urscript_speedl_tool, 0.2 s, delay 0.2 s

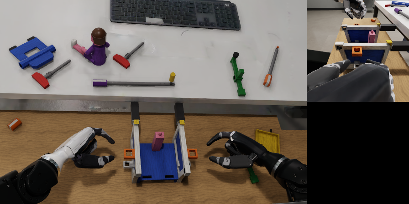R 250 730 385, -94 33 -5, -6 0 100, 32, tips -22 89 167, -23 141 175, -27 102 120, -46 104 116, -64 103 111. L 7 723 367, 87 49 8, -9 -1 100, 32, tips -6 89 165, -5 142 176, 7 99 121, 26 105 118, 44 109 116. Camera 713, 12 81 58, 99 -14 0

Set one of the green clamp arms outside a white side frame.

speedl(in_tool([0.000, -0.002, 0.000, 0.00, 0.00, 0.00]), a=5) # right
rq_move(152) # right
set_thumb([0.000, 0.000, 0.000]) # right
set_index([0.000, 0.000, 0.000]) # right
set_middle([0.000, 0.000, 0.000]) # right
set_ring([0.000, 0.000, 0.000]) # right
set_little([0.000, 0.000, 0.000]) # right
speedl(in_tool([0.009, 0.007, -0.004, -0.07, 0.07, 0.02]), a=5) # left
rq_move(149) # left
set_thumb([0.000, 0.000, 0.000]) # left
set_index([0.000, 0.000, 0.000]) # left
set_middle([0.000, 0.000, 0.000]) # left
set_ring([0.000, 0.000, 0.000]) # left
set_little([0.000, 0.000, 0.000]) # left
